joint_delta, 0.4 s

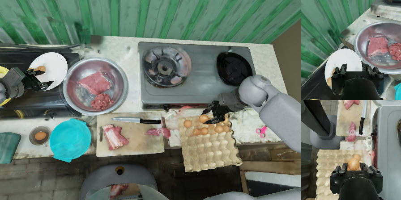R joints -102 -20 46 105 29 -10 -67, 341 -376 314, -8 21 -97, 100 7 -7, 40. L joints 118 46 -26 -98 -94 -13 7, 559 331 275, 57 -32 -75, -69 -68 -23, 54. Camera 147 20 1137, 32 -17 -93, -6 -99 16

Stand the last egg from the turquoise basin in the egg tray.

R724617261523286506493490 L624485436743444561708501
